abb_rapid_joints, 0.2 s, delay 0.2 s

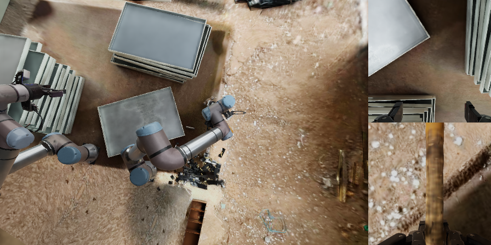R joints 45 -56 83 -117 -90 -96, 579 -633 70, 0 0 -100, -79 62 0, 27. L joints 71 -125 112 -102 -82 -15, 376 295 410, 45 -1 -89, 2 100 0, 88. Camera 283 -453 1211, 13 4 -99, 28 -96 0
T_ROB_R: MoveAbsJ [44.6,-55.6,83.4,-117.4,-90.4,-96.2], vmax, fine, tool0;
T_ROB_R: g_MoveTo 27.5;
T_ROB_L: MoveAbsJ [71.2,-125.3,111.7,-101.6,-82.0,-15.0], vmax, fine, tool0;
T_ROB_L: g_MoveTo 87.6;

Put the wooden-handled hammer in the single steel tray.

T_ROB_R: MoveAbsJ [45.3,-59.5,85.4,-115.7,-90.3,-95.4], vmax, fine, tool0;
T_ROB_R: g_MoveTo 0.0;
